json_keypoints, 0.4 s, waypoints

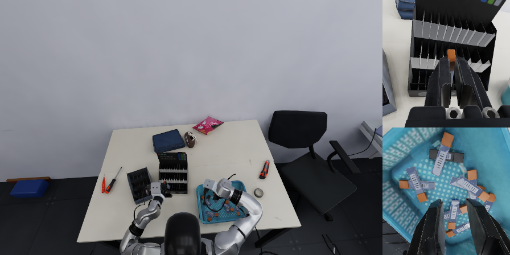R 260 -163 106, 9 15 -99, 87 -49 0, 27. L 336 114 148, 91 -23 -35, -15 -96 24, 5. Camera -92 -32 1077, 67 -2 -75, -7 -100 -3
{"right": {"points": [249.5, -180.4, 224.4, 239.5, -151.2, 106.1, 280.4, -174.2, 106.3]}, "left": {"points": [226.9, 141.8, 189.3, 334.2, 102.3, 150.6, 338.0, 126.5, 144.6]}}

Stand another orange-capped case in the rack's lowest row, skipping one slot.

{"right": {"points": [232.4, -221.1, 194.9, 211.9, -206.4, 75.2, 250.1, -235.6, 74.7]}, "left": {"points": [252.3, 165.0, 173.6, 362.4, 144.7, 129.4, 364.3, 164.6, 129.6]}}
